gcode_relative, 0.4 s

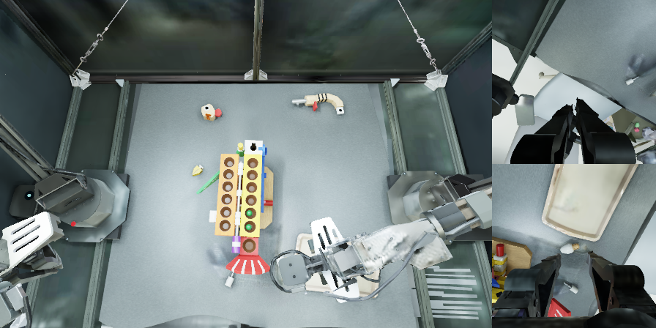R -144 -129 157, -5 12 -99, -97 -26 1, 31. L -157 356 315, -25 -18 -95, 57 -82 0, 0. Camera -146 29 828, 32 1 -95, 1 -100 0

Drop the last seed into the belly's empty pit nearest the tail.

T1 G91 G1 X-0.5 Y0.3 Z-0.1 A0.0 B0.0 C0.0 S31.1
